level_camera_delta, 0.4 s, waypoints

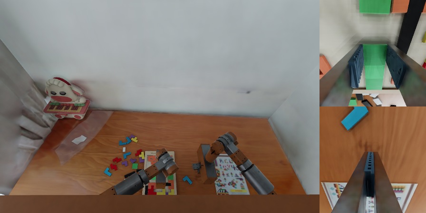R 210 829 267, -3 100 1, 0 -1 100, 0. L -2 865 256, -3 100 0, 0 0 -100, 28. Base. Camera 885, 0 75 66, 100 0 0

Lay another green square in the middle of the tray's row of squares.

R500500500 L500500500500500500515 B500500500
